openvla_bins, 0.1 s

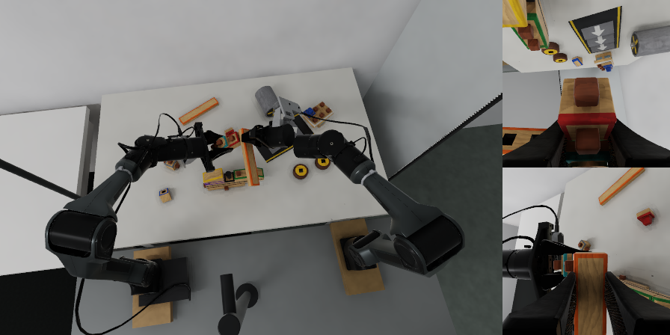R -4 -78 757, -77 -1 64, 64 3 77, 31. L -71 -65 798, 85 -13 52, -30 -92 26, 31. Camera 908, -2 -37 -93

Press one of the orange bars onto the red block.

128 128 128 123 122 124 0 128 128 128 128 128 128 0
